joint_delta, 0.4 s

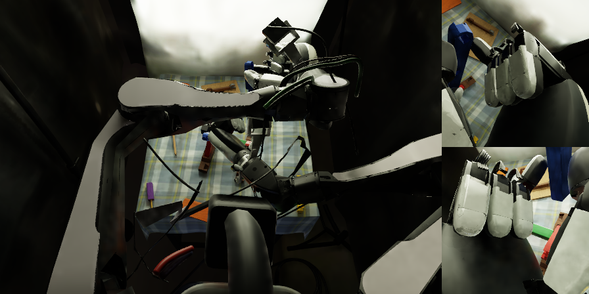R joints -30 -77 33 66 54 106, 425 -36 202, 83 -47 -29, -40 -87 28, 26, tips 45 98 67, 46 46 72, 24 75 6, 38 73 -9, 50 73 -26. L joints -5 -117 76 59 88 66, 461 -34 284, 15 70 -70, 85 -46 -28, 18, tips 38 -94 71, 39 -49 73, 23 -73 11, 38 -73 -4, 48 -73 -18. Camera -12 25 755, 50 1 -86, 3 -100 1

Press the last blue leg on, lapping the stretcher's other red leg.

R500503503498497502502t500500500i500501500 L500500500500500500482t500500500m500500500
